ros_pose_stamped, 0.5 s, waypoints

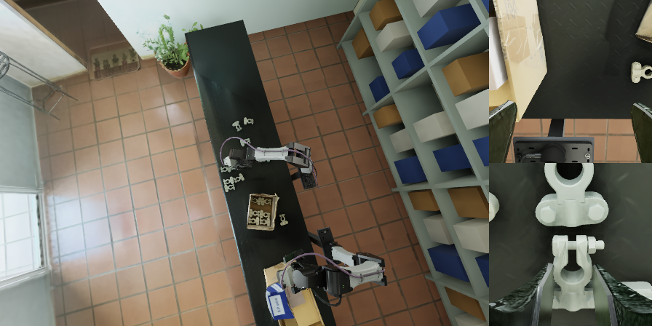R 355 -371 33, 30 0 -95, -5 -100 -1, 28. L 277 175 329, 52 1 -85, -1 -100 -1, 87. Camera 411 -145 1331, -4 -17 -98, -97 25 0
right_pose: {position: {x: 0.3548, y: -0.3710, z: 0.0332}, orientation: {x: -0.988, y: 0.026, z: -0.154, w: 0.002}}
right_gripper: {position: 0.0282}
left_pose: {position: {x: 0.2767, y: 0.1752, z: 0.3286}, orientation: {x: -0.963, y: 0.007, z: -0.271, w: 0.005}}
left_gripper: {position: 0.0870}

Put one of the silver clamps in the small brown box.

right_pose: {position: {x: 0.3507, y: -0.3096, z: 0.1612}, orientation: {x: -0.972, y: -0.163, z: -0.165, w: 0.027}}
right_gripper: {position: 0.0000}
